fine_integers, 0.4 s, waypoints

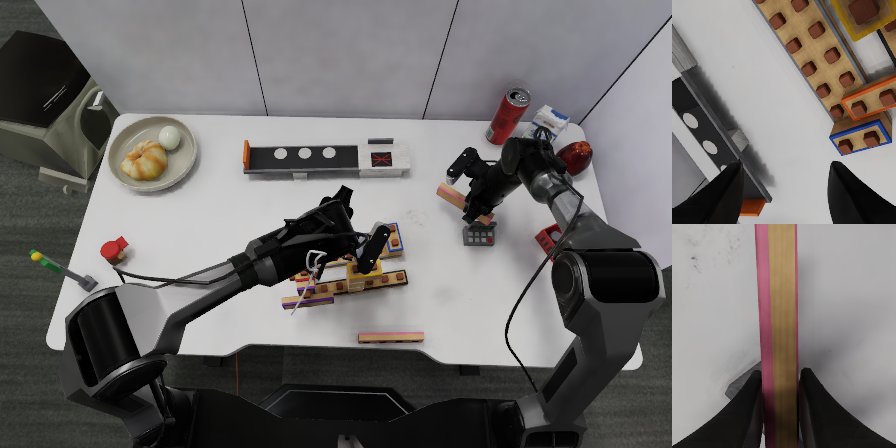R 409 -260 80, 8 10 -99, 80 -60 1, 15. L 295 35 200, 43 7 -90, -83 42 -36, 43. Camera 2 0 859, 42 3 -91, 4 -100 -1
40942,-26042,8028,-27527,-13855,-1853,1547,29499,3529,20021,-14875,22776,-2512,4259

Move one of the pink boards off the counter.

31577,-28563,8240,-22685,-20176,-2056,0,36721,4926,20086,-20965,18613,-4259,3754
